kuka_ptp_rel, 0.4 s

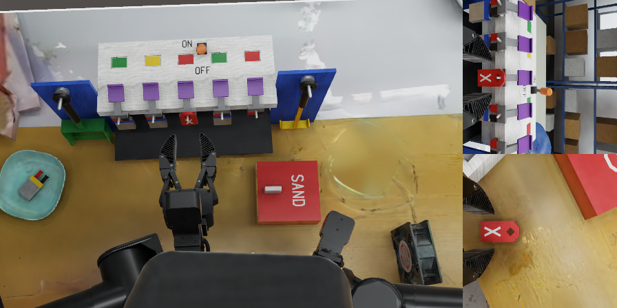R joints -15 -52 86 -123 -110 -19 -72, 119 -139 26, 0 0 -100, -45 -89 0, 45. L joints -7 38 -70 -119 29 -1 72, 369 66 226, 96 1 -28, 1 -100 0, 41. Camera 96 1 1104, 27 -1 -96, -4 -100 0

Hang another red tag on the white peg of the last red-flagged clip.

R: PTP_REL {A1 0.12, A2 1.02, A3 0.24, A4 2.58, A5 -0.19, A6 0.30, A7 1.65}
R: GRIP(45.5)
L: GRIP(41.3)
